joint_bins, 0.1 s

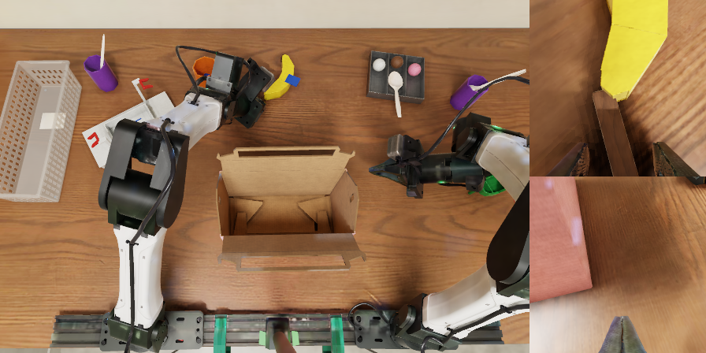R joints -17 106 62 -56 -56 -102, 312 -205 98, 16 82 -55, 98 -20 -2, 0. L joints -18 132 90 -12 16 20, 517 49 16, 45 -42 -79, -67 -74 1, 39. Camera 61 33 788, 33 -1 -94, 0 -100 1

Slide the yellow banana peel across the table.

128 128 128 128 128 128 0 128 128 128 128 128 128 110
